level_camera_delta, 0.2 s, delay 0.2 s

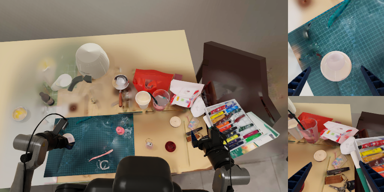R 288 1070 266, -19 56 81, 97 0 23, 101. L -428 1170 245, 14 94 31, 91 0 -41, 101. Camera 1246, 0 92 39, 100 0 0

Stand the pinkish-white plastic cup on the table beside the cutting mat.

L502514504500500500500
